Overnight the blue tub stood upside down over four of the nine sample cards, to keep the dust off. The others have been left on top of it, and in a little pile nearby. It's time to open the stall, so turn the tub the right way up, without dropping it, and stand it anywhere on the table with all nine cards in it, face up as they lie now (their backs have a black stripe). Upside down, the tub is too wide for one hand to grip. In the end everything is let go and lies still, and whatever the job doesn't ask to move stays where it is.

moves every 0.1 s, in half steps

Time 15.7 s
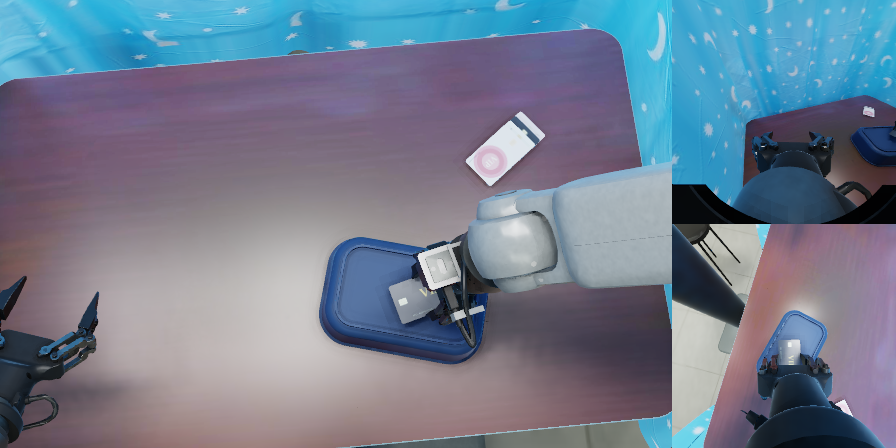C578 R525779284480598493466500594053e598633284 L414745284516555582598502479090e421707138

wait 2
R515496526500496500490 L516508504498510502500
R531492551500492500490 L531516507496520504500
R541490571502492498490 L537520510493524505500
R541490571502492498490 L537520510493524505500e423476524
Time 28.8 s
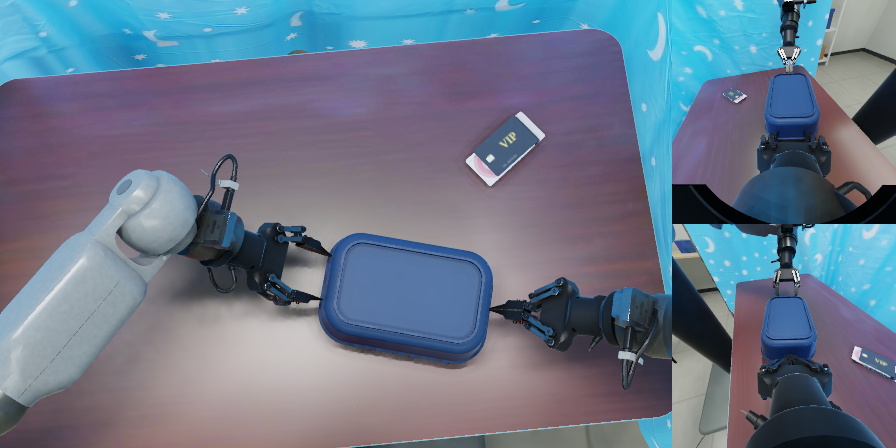C578 R548785280430570513519500598002e640665218 L492785292569571487481500402062e390722230

R470474501503498508500 L534482479499506492500
R470474503503498508500 L534482479499504492500
R470474503503496508500 L534482479497504492500
R470474501503496508500 L534482479499506492500
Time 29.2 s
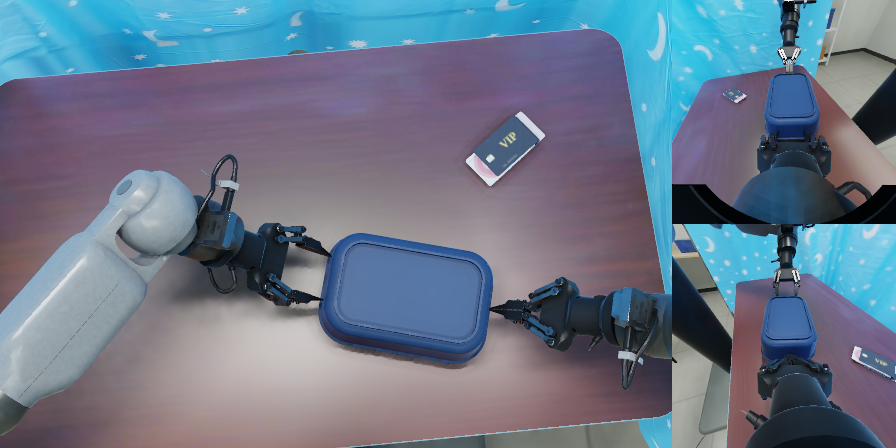C578 R549785280430571513519500598002e640665218 L492785292569571487481500402062e390722230

R470474501503498508500e500504496 L534482481499506490500
R470474503503498508500 L534482481499506490500
R470472503503498508500 L534482481499504492500
R470472503503498508500 L534482481497504492500
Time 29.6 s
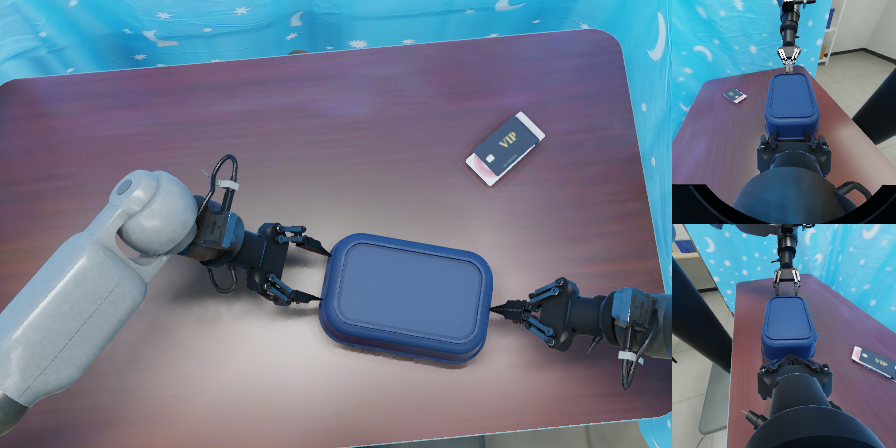C578 R549785280430570513519500598002e640665218 L492785292569571487481500402062e390722230

R470474503503498508500 L534482479497504492500
R470474501503496508500 L534482479499506490500
R470474501503496508500 L534482479499506490500
R470474501503498508500 L534482479499506492500
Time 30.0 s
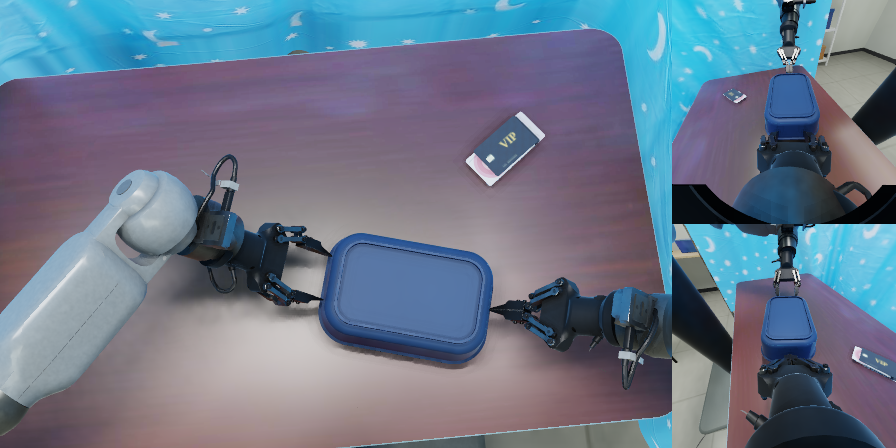C578 R549785280430571513519500598002e640666218 L492785292569571487481500402062e390722230

R470474503503498508500 L534482481497504492500
R470462503503496508500 L534470479510504481500
R470452501503496508500 L532458479525504472500
R468448503503494510500 L529454475529502469500
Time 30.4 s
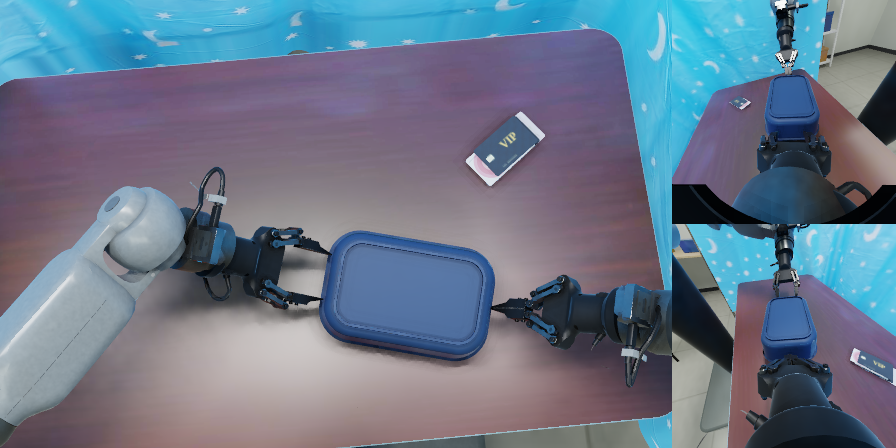C578 R548782281430570512517500598002e640668214 L492782292575566495482513403062e387721224

R470454503503494508500 L529456473529502469500
R470460503503490506500 L529460471531500469500
R468462503501488508500 L525464468531500471500
R466464502501486508500 L524464466531498473500
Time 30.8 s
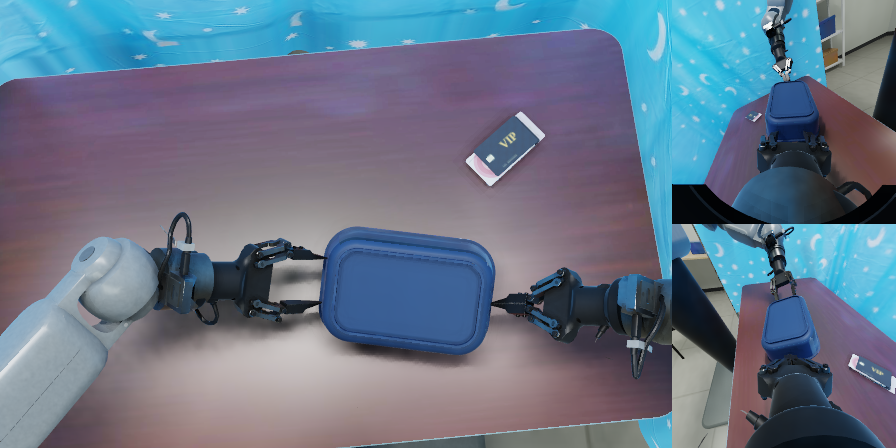C578 R548779282429570509513500599002e640667214 L491779290584554511488538408063e381717211

R467464507501484508500 L524462466533498473500
R467468505501482508500 L524462462533498473500
R467468507501482506500 L522462464533498473500
R467470509501480506500 L522464462533498475500e504496440
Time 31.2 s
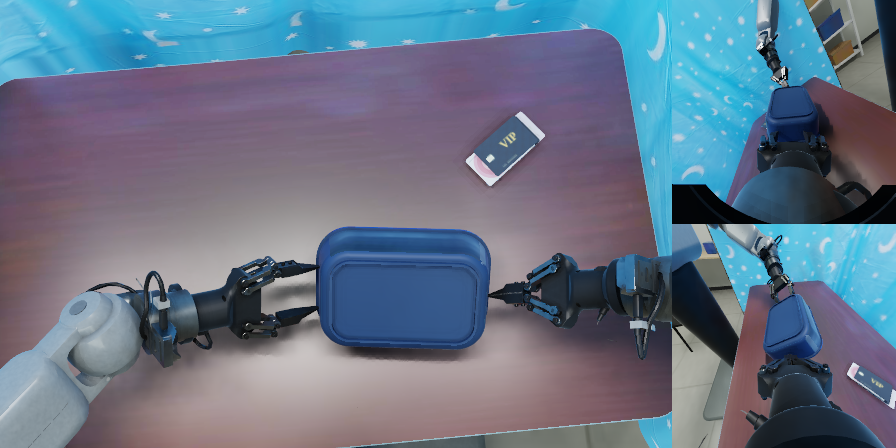C578 R546776284428570502503500600002e640662225 L490777287588539527498561420063e378713199

R463470508501480506500 L520466464535498477500e508500443
R463474508499478506500 L518468466534498481500
R461474508499478506500 L515472467534498483500
R461476510499478506500 L515472469536500484500
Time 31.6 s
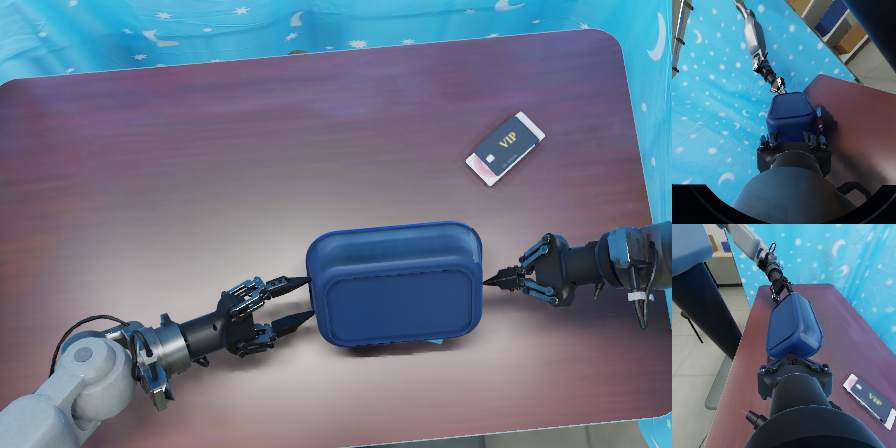C578 R544774288429570493491500600002e636654242 L488774284589523538505580440063e379712190

R459476508499478508500 L513476473536500486500
R457478510499478508500 L512478481535502490500e507504489
R455478511499480506500 L510478485537502492500e502502502
R452480513499480506500 L507480489537504496500
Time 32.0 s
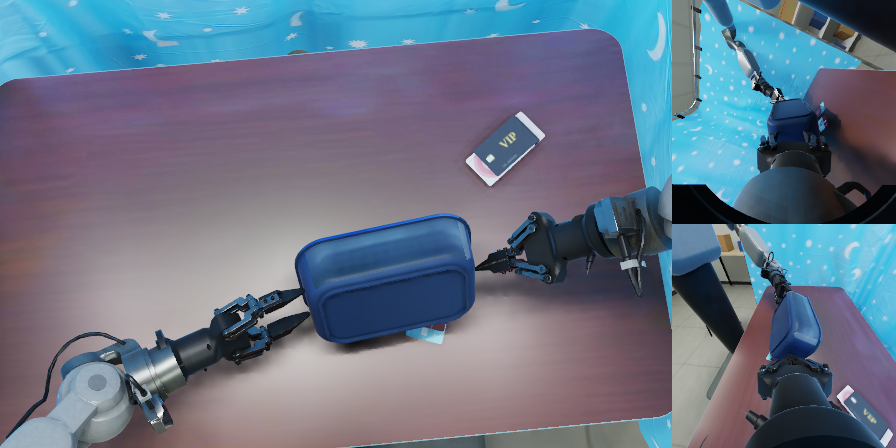C578 R541773293430570485479500598002e630650255 L486773282590510543507593464063e380713187

R452480513499480506500 L507482493536504498500
R452482517499484506500 L508484503536506500500
R450482517499486508500 L505484509536506502500e501512526
R450484517497486508500 L502484516538508504500e498510538
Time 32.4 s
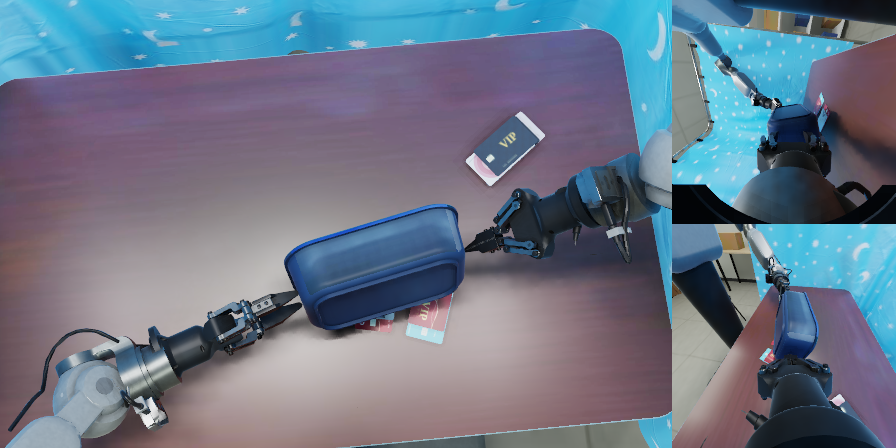C578 R538773299432570479471500596002e624649265 L484772283591503542502599489063e381715189

R450484517497488508500 L503484514536512504500
R450484521499490508500e472510535 L501484526536514506500
R452486519499492508500 L503484530535514508500
R452488521497496508500 L500484536535516508500
